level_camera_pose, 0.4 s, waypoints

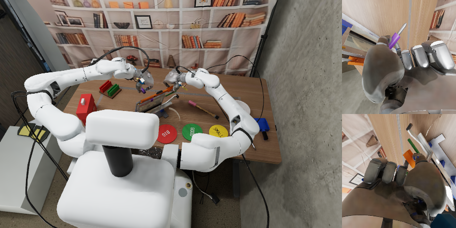R -4 884 881, 8 95 30, 60 19 -77, 17, tips -60 -153 228, -58 -180 229, -31 -148 132, -10 -150 128, 9 -157 121. L -173 860 841, -44 86 27, 74 17 65, 14, tips -55 159 214, -56 184 217, -28 156 122, -8 158 118, 12 163 109. Camera 1106, 0 79 61, 100 0 0
R499721470508595530560519423017t500500500i500500500m500500500r500500500l500500500 L457715460456586527574517565014t500500500i500500500m500500500r500500500l500500500

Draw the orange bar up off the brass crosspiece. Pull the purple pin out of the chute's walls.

R502711470508594532562520424000 L449730466463589526576513563000i500499500
